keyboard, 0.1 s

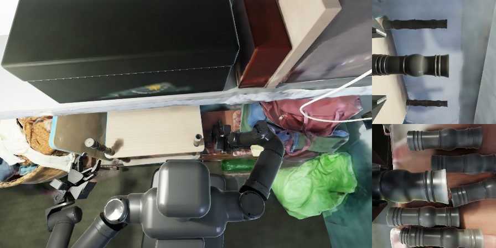R 248 1329 274, 0 100 0, 100 0 -7, 37. L -482 932 152, 44 1 90, 90 0 -44, 78. Camera 1113, -1 94 33, 100 1 0

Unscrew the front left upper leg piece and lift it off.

R> a1 f17 w1 x37 L> d7 w15 x13
